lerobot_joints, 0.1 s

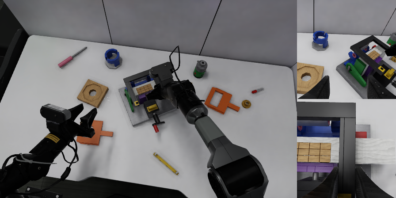R joints 32 122 -93 1 35 -2, 458 -33 116, 43 28 -86, 53 -85 -1, 18. L joints -32 64 -21 -39 -19 19, 301 179 215, 86 -28 -42, -21 -96 21, 44. Camera 101 -46 870, 38 6 -92, 16 -99 0
{"right_j1.pos": 32.4, "right_j2.pos": 122.4, "right_j3.pos": -92.8, "right_j4.pos": 0.7, "right_j5.pos": 35.1, "right_j6.pos": -2.1, "right_grip.pos": 18, "left_j1.pos": -31.8, "left_j2.pos": 64.0, "left_j3.pos": -21.2, "left_j4.pos": -38.7, "left_j5.pos": -18.9, "left_j6.pos": 19.4, "left_grip.pos": 44}

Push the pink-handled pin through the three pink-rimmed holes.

{"right_j1.pos": 32.5, "right_j2.pos": 122.2, "right_j3.pos": -93.9, "right_j4.pos": 0.3, "right_j5.pos": 36.9, "right_j6.pos": -1.6, "right_grip.pos": 0, "left_j1.pos": -31.8, "left_j2.pos": 64.0, "left_j3.pos": -21.2, "left_j4.pos": -38.7, "left_j5.pos": -18.9, "left_j6.pos": 19.4, "left_grip.pos": 43}
